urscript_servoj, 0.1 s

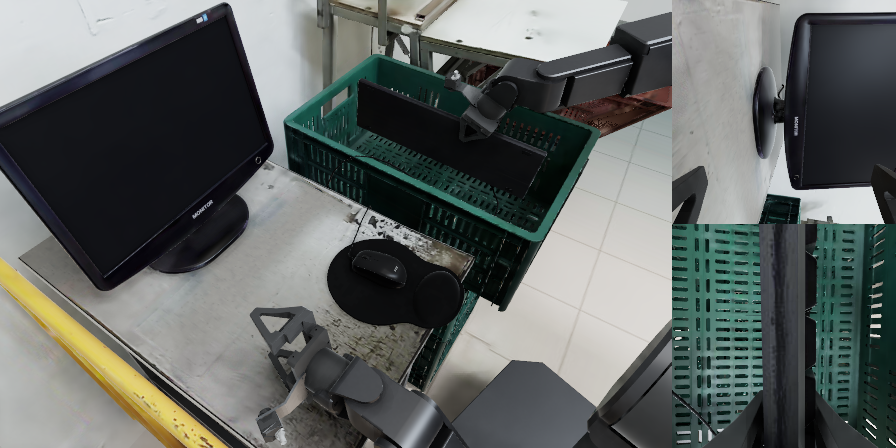R joints -87 42 98 -103 -83 -46 63, 514 -212 105, 40 -3 -92, 26 -95 15, 26. L joints -4 -16 26 130 113 52 3, 386 390 112, 96 24 -17, 16 4 99, 99. Camera 101 502 677, 51 -43 -75, -64 -77 0
servoj([-1.5163, 0.7418, 1.7171, -1.7950, -1.4527, -0.8059, 1.1009]) # right
rq_move(189) # right
servoj([-0.0620, -0.2869, 0.4608, 2.2695, 1.9700, 0.9045, 0.0543]) # left
rq_move(2) # left

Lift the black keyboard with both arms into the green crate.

servoj([-1.5002, 0.7224, 1.7193, -1.7859, -1.4536, -0.8270, 1.0977]) # right
rq_move(255) # right
rq_move(1) # left
